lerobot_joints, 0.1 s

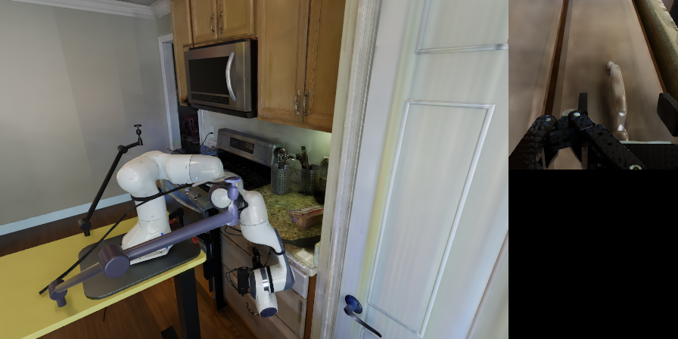R joints -44 88 -8 -84 76 78 -83, 422 -134 -119, 47 88 2, -1 -2 100, 68. Camera -232 -983 725, 57 74 -34, 79 -61 0
{"j1.pos": -43.6, "j2.pos": 88.1, "j3.pos": -8.1, "j4.pos": -83.9, "j5.pos": 75.5, "j6.pos": 78.2, "j7.pos": -83.4, "grip.pos": 78}

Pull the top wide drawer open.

{"j1.pos": -41.8, "j2.pos": 85.5, "j3.pos": -7.1, "j4.pos": -87.1, "j5.pos": 76.8, "j6.pos": 80.7, "j7.pos": -83.2, "grip.pos": 78}
